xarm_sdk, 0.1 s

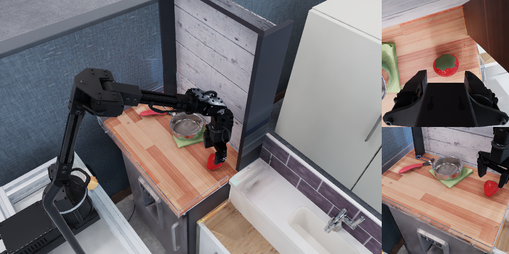R 354 -102 61, -1 0 -100, -27 -96 0, 51. Camera -15 -468 722, 42 53 -74, 78 -63 0
arm.set_servo_cartesian([353.9, -101.9, 60.7, -180.0, 0.7, -15.7])
arm.set_gripper_position(850)

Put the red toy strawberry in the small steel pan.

arm.set_servo_cartesian([353.6, -103.0, 45.7, -179.9, 0.8, -15.5])
